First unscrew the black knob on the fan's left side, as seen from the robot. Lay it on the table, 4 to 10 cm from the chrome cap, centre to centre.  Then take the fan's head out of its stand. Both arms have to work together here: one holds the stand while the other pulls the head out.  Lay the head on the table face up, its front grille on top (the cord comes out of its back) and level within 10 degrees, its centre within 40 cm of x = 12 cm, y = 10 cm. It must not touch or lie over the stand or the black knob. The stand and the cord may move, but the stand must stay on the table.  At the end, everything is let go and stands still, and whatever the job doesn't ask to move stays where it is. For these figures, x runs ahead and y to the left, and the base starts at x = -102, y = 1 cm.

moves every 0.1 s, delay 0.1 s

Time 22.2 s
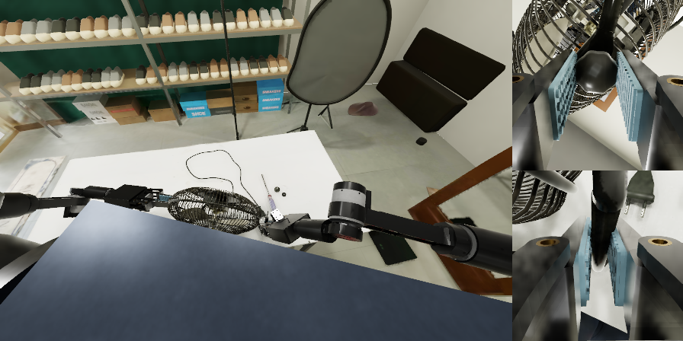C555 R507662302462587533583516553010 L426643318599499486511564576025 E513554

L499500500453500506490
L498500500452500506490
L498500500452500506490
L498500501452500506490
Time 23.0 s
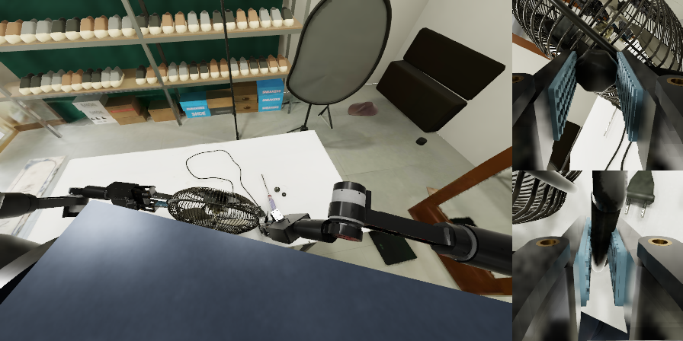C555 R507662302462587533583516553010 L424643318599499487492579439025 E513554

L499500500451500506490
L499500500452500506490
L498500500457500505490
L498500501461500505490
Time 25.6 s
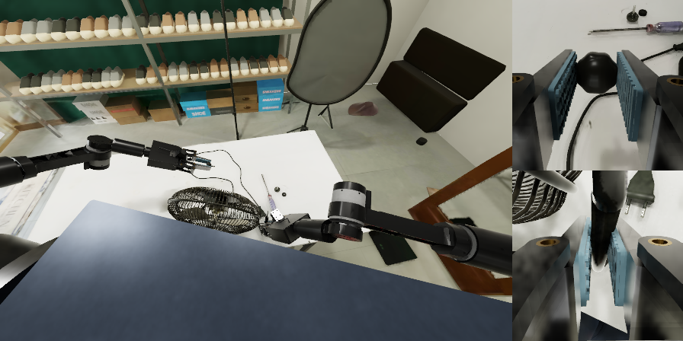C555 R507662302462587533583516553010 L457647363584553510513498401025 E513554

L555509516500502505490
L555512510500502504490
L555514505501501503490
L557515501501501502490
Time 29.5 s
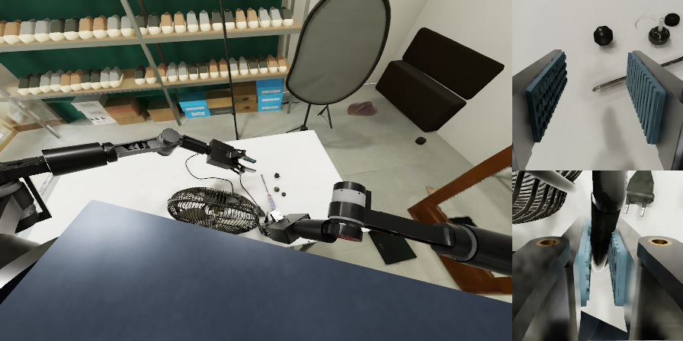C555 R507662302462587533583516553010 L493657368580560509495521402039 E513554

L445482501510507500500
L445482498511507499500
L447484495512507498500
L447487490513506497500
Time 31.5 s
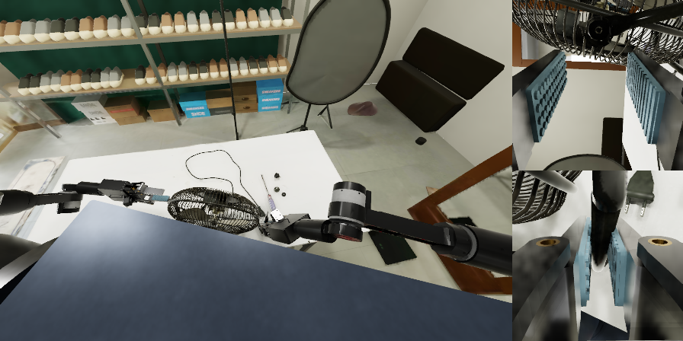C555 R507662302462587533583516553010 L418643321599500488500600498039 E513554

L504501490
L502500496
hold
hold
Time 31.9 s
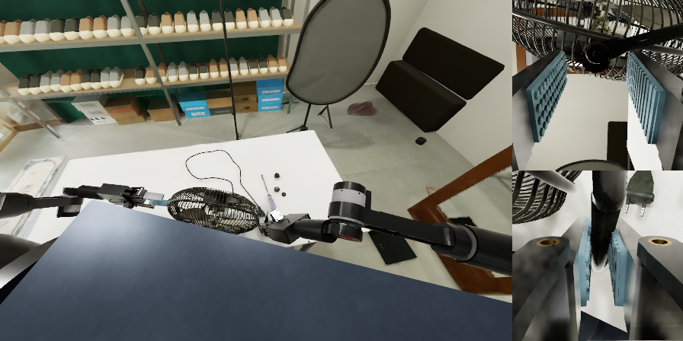C555 R507662302462587533583516553010 L419643319599499487501600499039 E513554

hold
L507500499
L513500498
L514500498499501500495
L514500499499501500495
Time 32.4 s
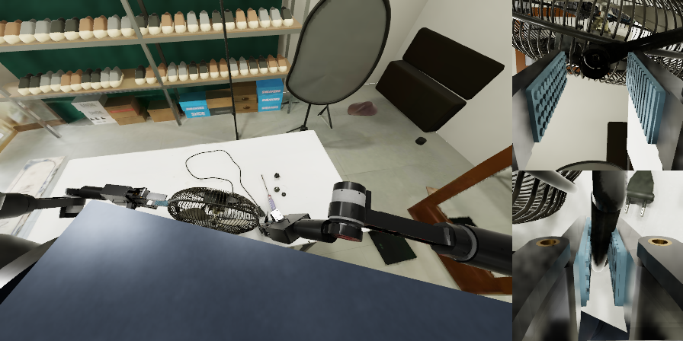C555 R507662302462587533583516553010 L423644318599499487500600498039 E513554

L511499499500501500494
L507500499
L503500500500500500466
L501500500500500500466
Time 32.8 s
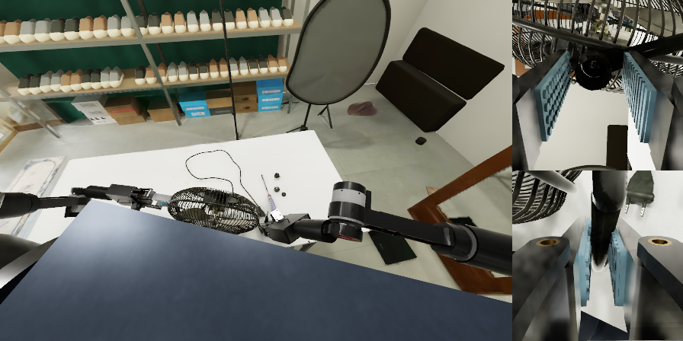C555 R507662302462587533583516553010 L426643318599499486501600498021 E513554

L500499500500500500479
L500500500500500500480
L500500500500500500480
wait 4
L500501502496500500490
L501502505493499501490
L501502506490500502490
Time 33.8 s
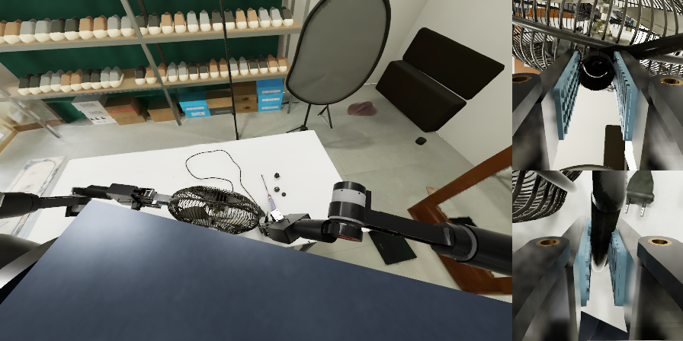C555 R507662302462587533583516553010 L426644319599499486500600493021 E513554

L501503508488500502490
L502504508487500501490
L501504508487500501490
L501505508487500502490
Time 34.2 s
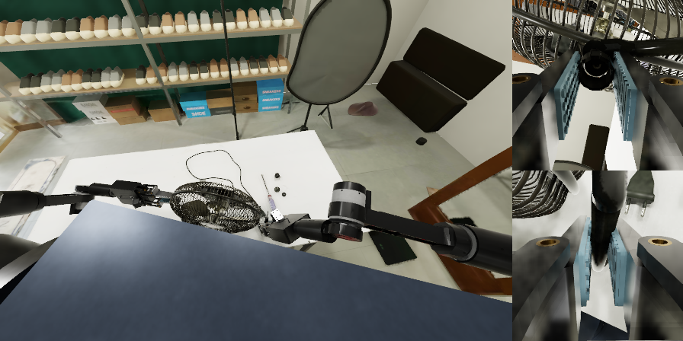C555 R507662302462587533583516553010 L427644322599498486498597474021 E513554

L501505507488500502490
L501505506488500502490
L501506505490500502490
L502499505500500503490
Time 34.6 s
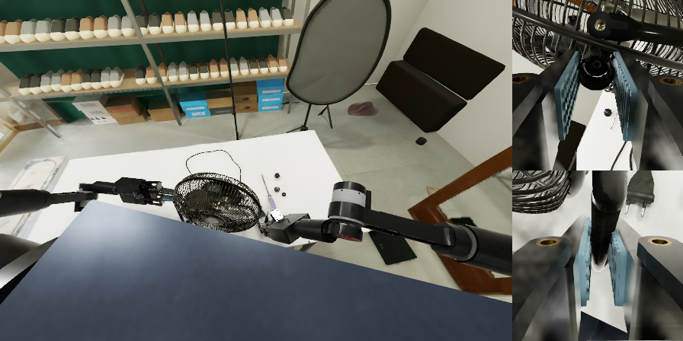C555 R507662302462587533583516553010 L427646325599499487495589455021 E513554

L504491504510501504490
L505486504515501506490
L505484505515501507490
L504486504513501505490
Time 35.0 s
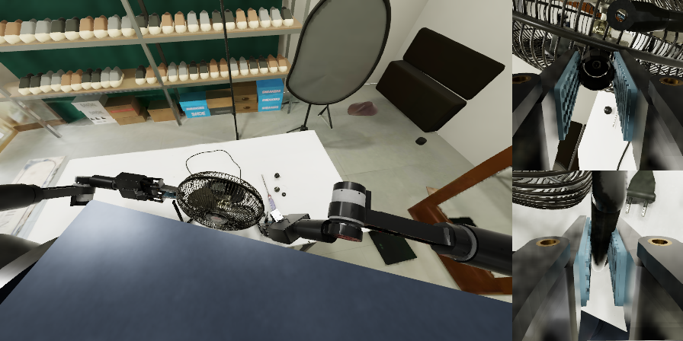C555 R507662302462587533583516553010 L430641326599509485487594470021 E513554

L504489503511501504490
L502494502507500503490
L500498502
hold
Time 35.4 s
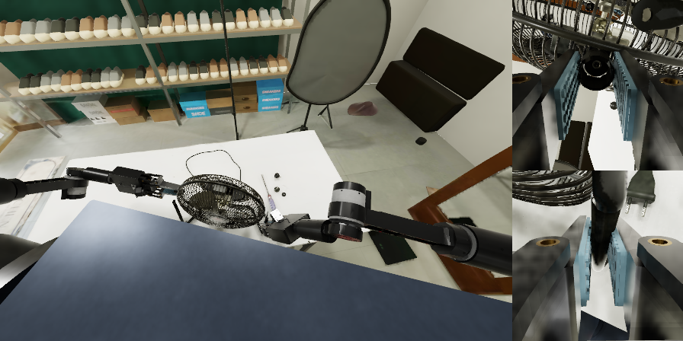C555 R507662302462587533583516553010 L431639327598514486483596479021 E513554

hold
hold
L501495502501501503490
L502490502502502506490
L504484504503503511490
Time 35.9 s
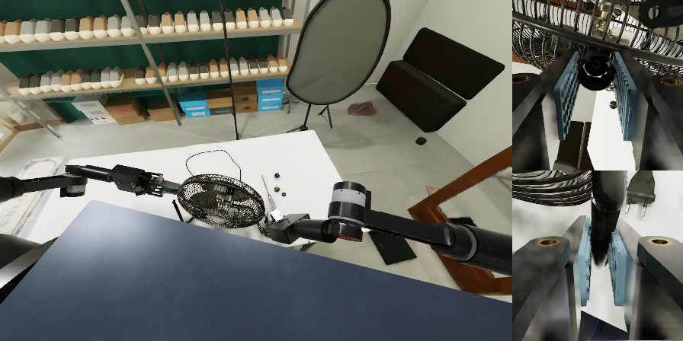C555 R507662302462587533583516553010 L432637327597519485478596481021 E513554

L506479505503504515490
L508476505504505518490
L512474504504505519490
L513474504506505520490
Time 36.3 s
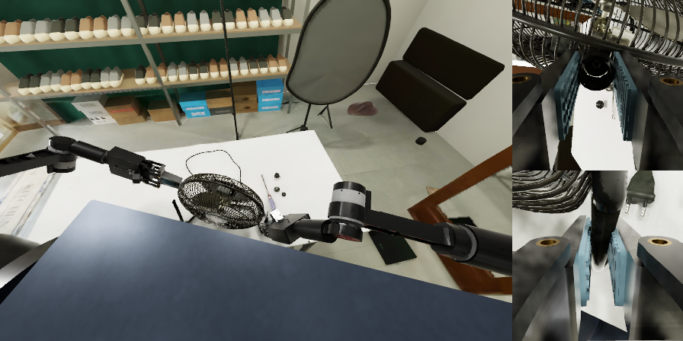C555 R507662302462587533583516553010 L436627329588543480454588486021 E513554

L514475502506504520490
L516476500506503520490
L519476499506502519490
L520476498506501519490
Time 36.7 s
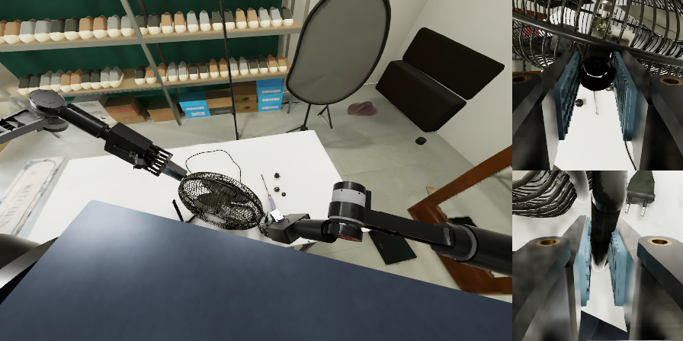C555 R507662302462587533583516553010 L443618329570568481430571494021 E513554

L520477498505499520490
L522474501504498520490
L524472503504497520490
L523471507502495519490
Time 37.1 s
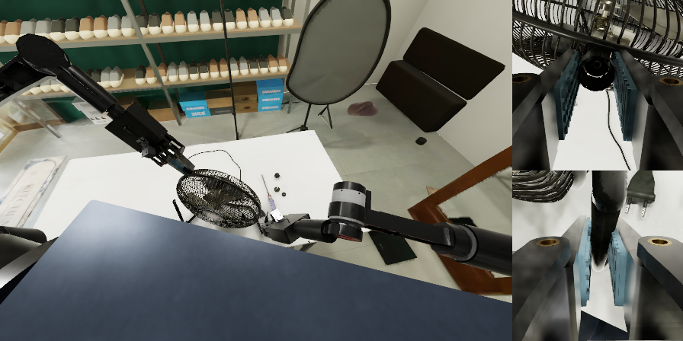C555 R507662302462587533583516553010 L451608330546588488411546495021 E513554

L521473510501492518490
L514480516500488516490
L505484524498483514490
R500500500500500500516 L495491530497477510490
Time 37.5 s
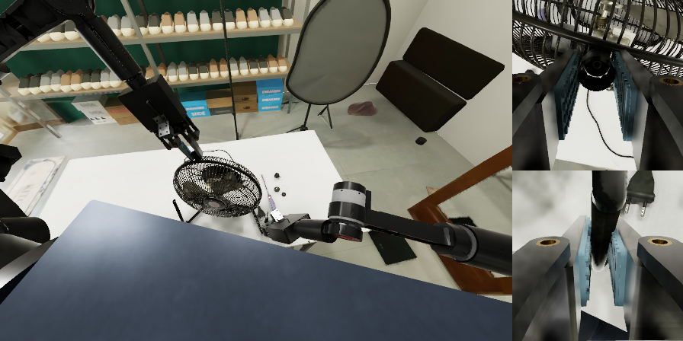C555 R507662302462587533583516553010 L456599337525597494406523476021 E513554

R500500500500500500516 L490496533497474507490
R500500500500500500539 L486497537496472507490
R500500500500500500529 L486497538496471507490
R503495499500500500518 L485499536496472505490
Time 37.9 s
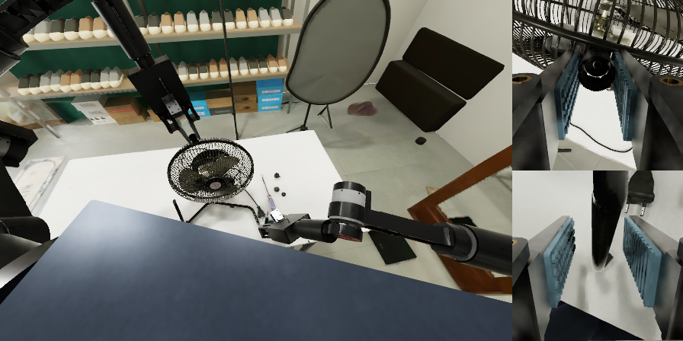C555 R507662302462587533583516553047 L451597353516599498422511438021 E513554

R505490497 L484500535496475504490
R508483495 L482503531496477503490
R512479494 L481506527497480503490
R523481502501501497500 L479508525498481502490
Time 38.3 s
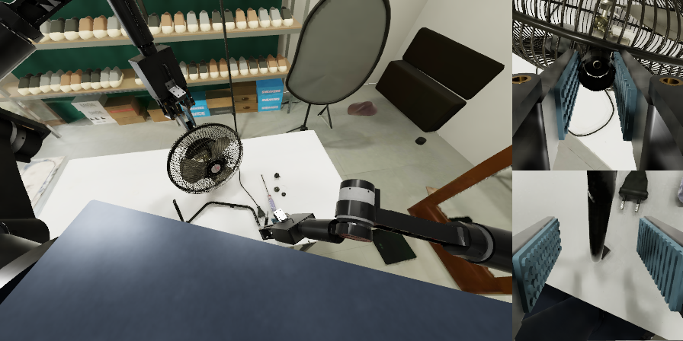C555 R511656300462587532583516553049 L443599367512599498447505415021 E513554

R532485511501501494500 L478509523498482501490
R542489520501502492500 L478509523497482500490
R549493526502503490500 L478509524497482500490
R552495528502502490500 L478509524498482500490
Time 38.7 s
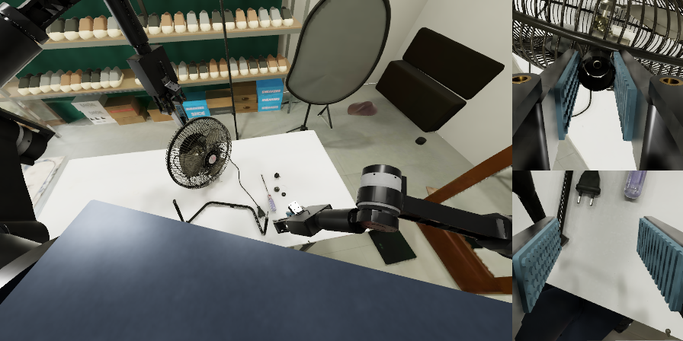C555 R527651306473590535586506551049 L434602377511599498471501404021 E513554

R550495528502502490500 L478509523498482500490
R543495525502503491500 L482507519498485500490
R538495521502502493500 L485506517498487501490
R528497515501501495500 L489504512499490501490
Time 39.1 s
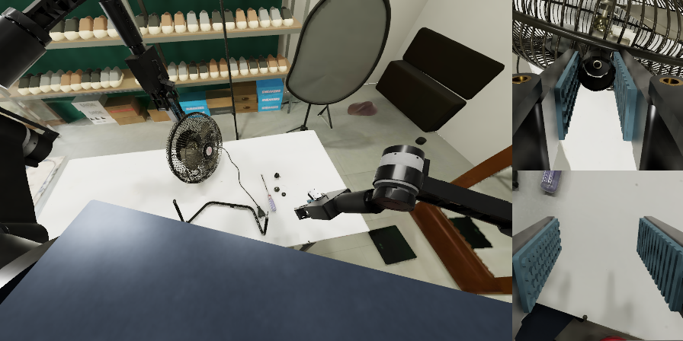C555 R546650316486592537587493550049 L426606386511599498494498400021 E513554

R518499510500501497500 L492503508499493500490
R508499505 L496502504499496500490
R502499501
hold
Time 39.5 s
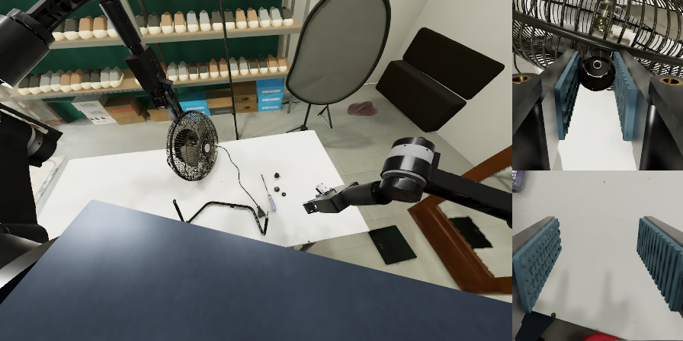C555 R551649319489592538587491549049 L424607389511599498499498400021 E513554

hold
hold
hold
hold
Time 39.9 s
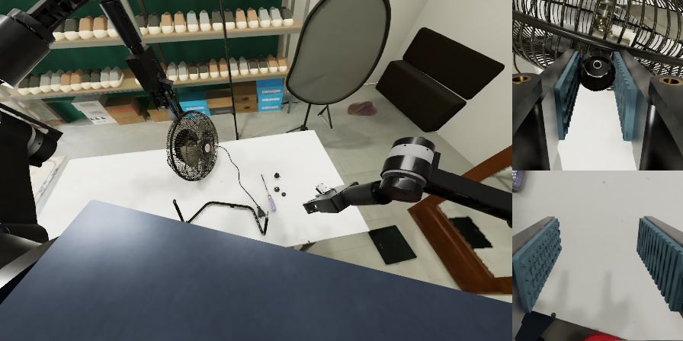C555 R551649319489592538587491549049 L424607389511599498500498400021 E513554

L492501500500498496490
L484503499499495493490
L472507498498491490490
L464510497498489487490
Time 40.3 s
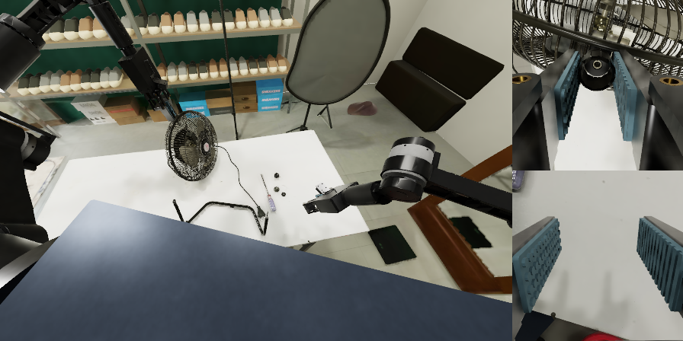C555 R551649319489592538587491549049 L418608388520598497507496400021 E513554

L458515494499488484490
L454519491499487482490
L455522487500486482490
L457524485501486482490
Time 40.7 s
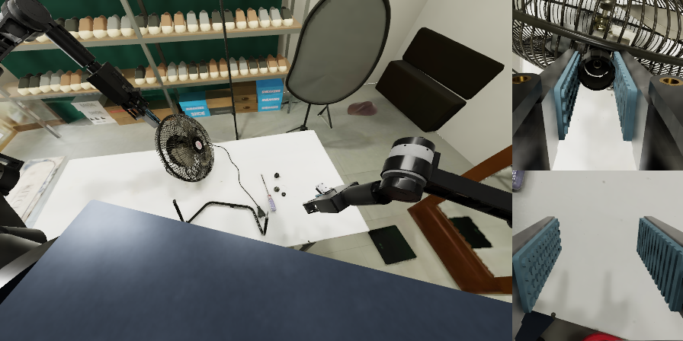C555 R551649319489592538587491549049 L400615385544590502524491403021 E513554

L459525483502486482490
L460527480502486483490
L465528478503486483490
L469530475503486484490
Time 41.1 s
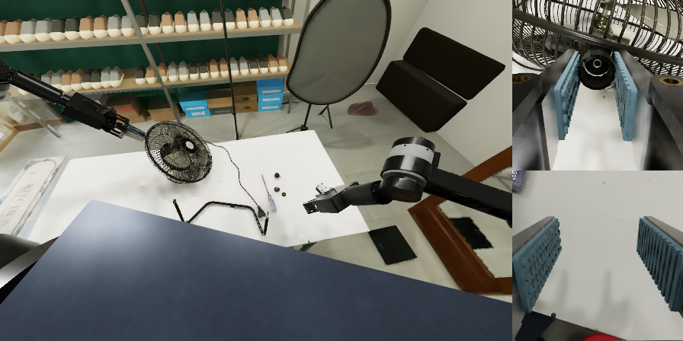C555 R551649319489592538587491549049 L385626377565575516538486409021 E513554

L473530476503487485490
L479528478504489487490
L484525480504490488490
L486526479502490489490
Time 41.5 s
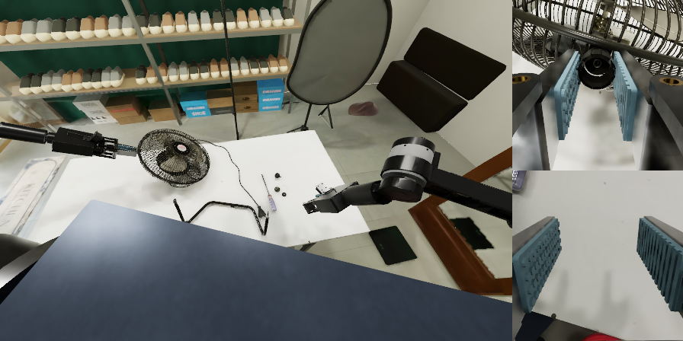C555 R551649319489592538587491549049 L376638368575559532549484415021 E513554

L488527480503490489490
L489525482504490489490
L491528480505490489490
L492532477506490489490
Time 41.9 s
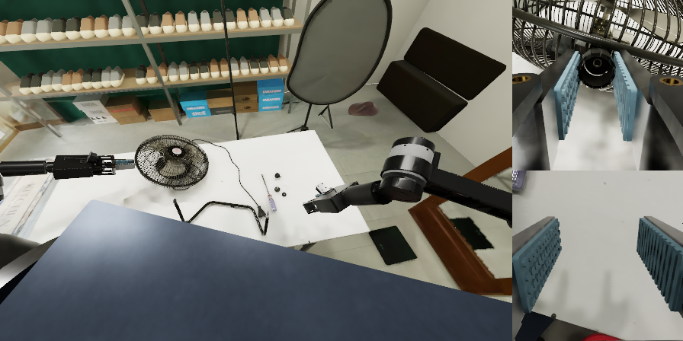C555 R551649319489592538587491549049 L372648360578543546557481420021 E513554

L494534477507488487490
L497539474507488487490
L498533479508489488490
L502530482507491490490
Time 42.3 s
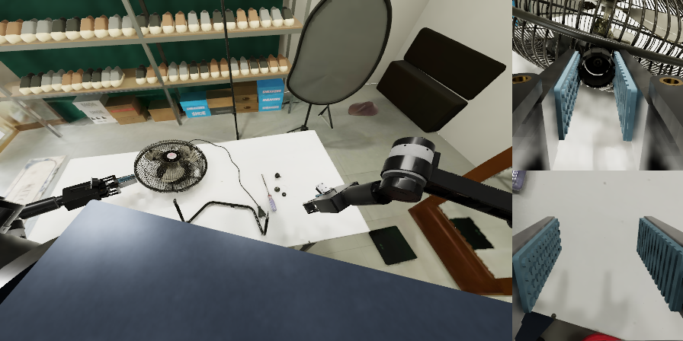C555 R551649319489592538587491549049 L370661351575522562566478428021 E513554

L503522488505493493490
L503517490504494494490
L502512493504496496490
L501508496503497498490
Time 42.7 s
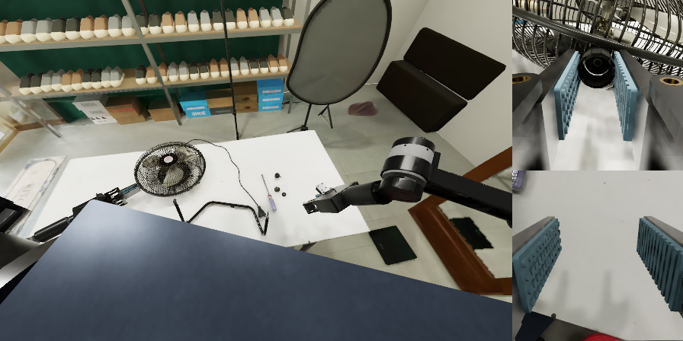C555 R551649319489592538587491549049 L371668347571511570570476433021 E513554

L501504498
hold
hold
hold
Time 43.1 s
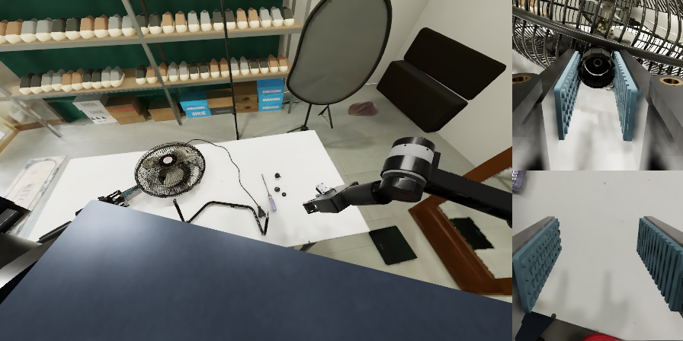C555 R551649319489592538587491549049 L371669346570510571571476433021 E513554

L500501499501500500529
L500500500500500500529
L500500500499500500526
L501500499500500499509
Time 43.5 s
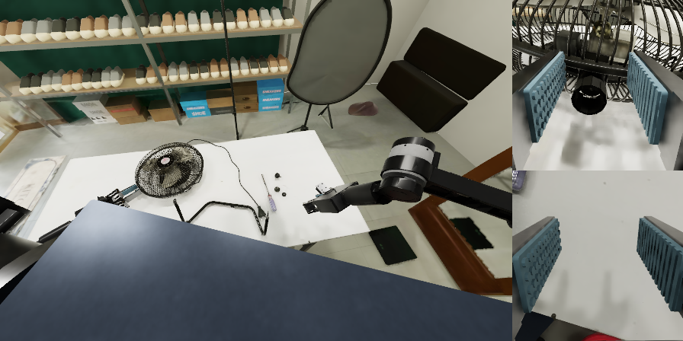C555 R551649319489592538587491549049 L370669347570510571571478433047 E513554

hold
hold
hold
L496497496
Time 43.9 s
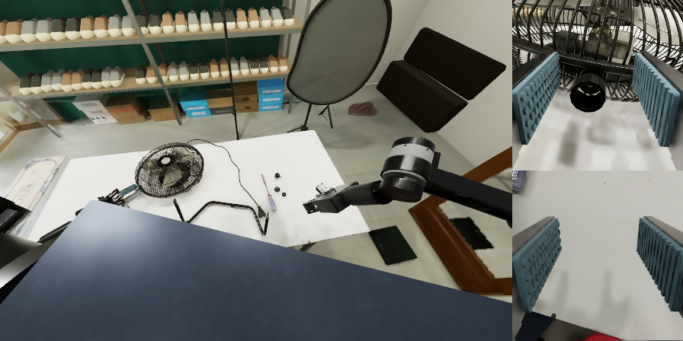C555 R551649319489592538587491549049 L371669346570509571571478433047 E513554

L492495492
L487490487499500501500
L485485484
L484470485496500504500
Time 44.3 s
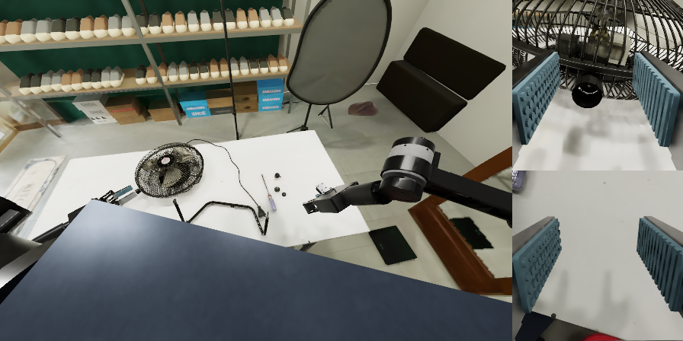C555 R551649319489592538587491549049 L366665342570510571571477433047 E513554

L487457486493500507500
L487454489492500508500
L490459492493500508500
L493469495495500506500
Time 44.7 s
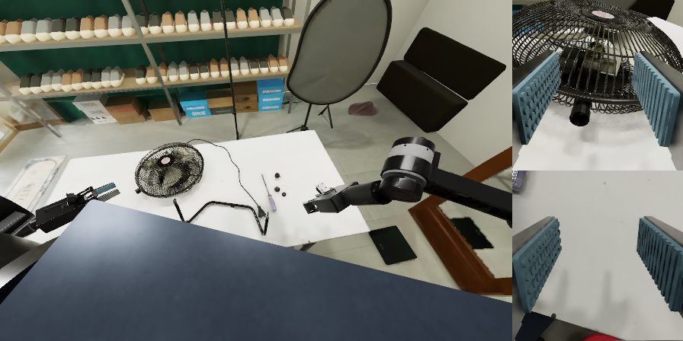C555 R551649319489592538587491549049 L361647337568525569574478436047 E513554

L495479497497500504500
L497490498
L498498499
hold
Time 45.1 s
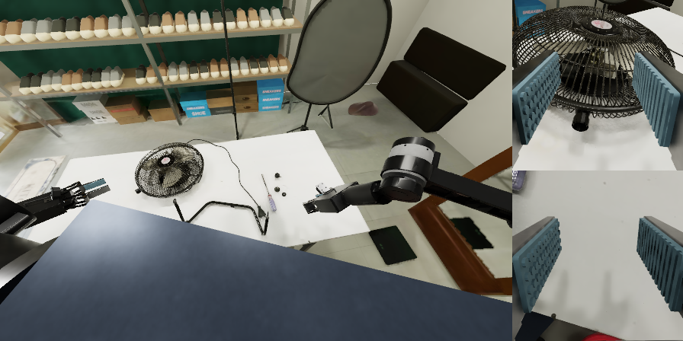C555 R551649319489592538587491549049 L360642336567529568574479436047 E513554

hold
hold
hold
hold
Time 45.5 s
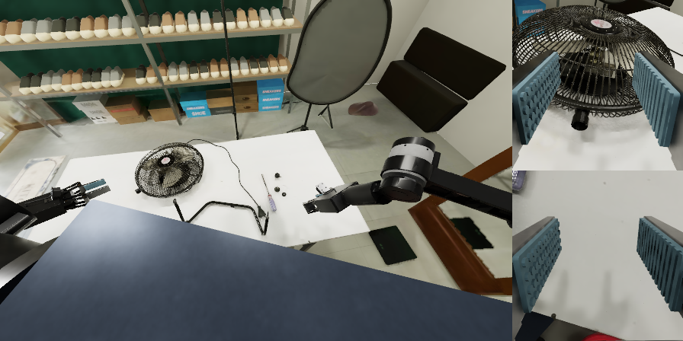C555 R551649319489592538587491549049 L360642336567529568574479436047 E513554

hold
hold
hold
hold
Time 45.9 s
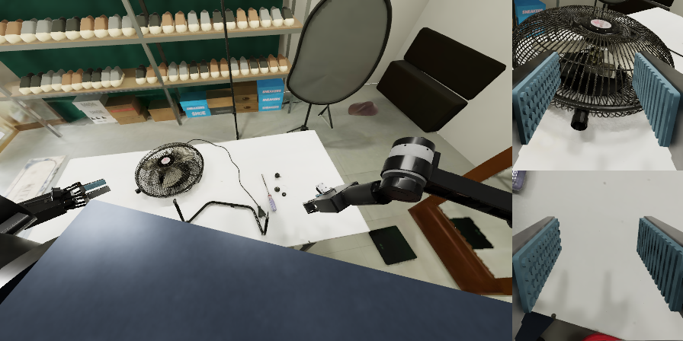C555 R551649319489592538587491549049 L360642336567529568574479436047 E513554

hold
hold
hold
hold
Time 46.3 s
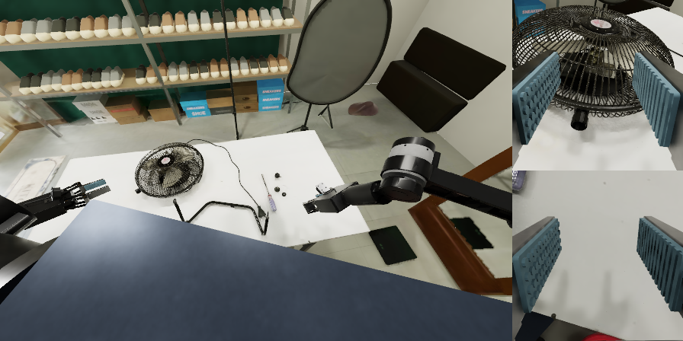C555 R551649319489592538587491549049 L360642336567529568574479436047 E513554

done
